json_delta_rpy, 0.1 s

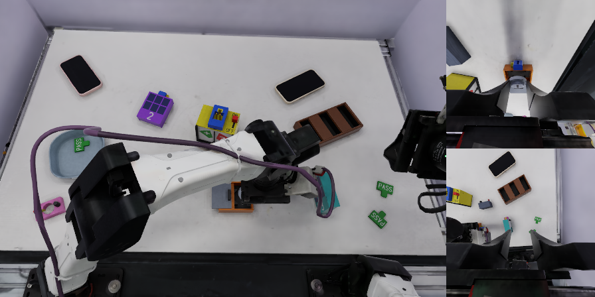R 216 -331 252, 71 -5 -70, -7 -100 0, 49. L 200 -74 56, 1 -14 -99, -100 0 -1, 39. Camera -2 8 698, 44 -3 -90, 0 -100 3

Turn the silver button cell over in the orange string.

{"right": {"position": {"x": 0.3, "y": -0.5, "z": -0.1}, "rotation": {"roll": 0.0, "pitch": 0.4, "yaw": 0.1}, "grip": 0.51}, "left": {"position": {"x": 0.5, "y": -0.6, "z": -3.3}, "rotation": {"roll": 0.3, "pitch": 0.1, "yaw": 0.5}, "grip": 0.00}}
